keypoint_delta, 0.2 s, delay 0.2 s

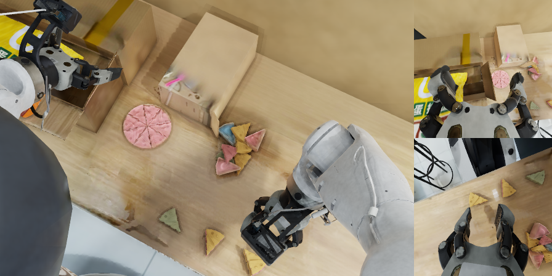R 97 905 155, -46 79 -42, -66 1 75, 55. L -207 750 467, 48 56 68, 82 0 -58, 120. Camera 965, 0 93 37, 100 0 0

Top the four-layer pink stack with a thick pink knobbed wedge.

R509487538481511520503510547
